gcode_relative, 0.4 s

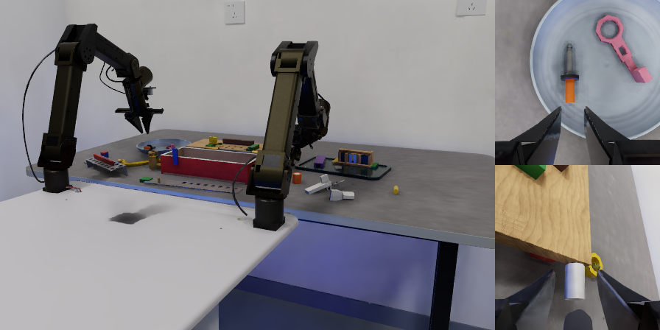R 503 -158 52, 50 71 -50, 70 0 71, 37. L 443 349 88, 33 6 -94, 17 -98 0, 20. Camera -817 -631 371, 88 40 -26, 41 -91 -1

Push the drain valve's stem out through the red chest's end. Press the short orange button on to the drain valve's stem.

T1 G91 G1 X-5.0 Y-5.5 Z6.4 A0.0 B0.0 C0.1 S37.8
T2 G91 G1 X0.0 Y0.0 Z0.0 A0.0 B0.0 C0.0 S20.0
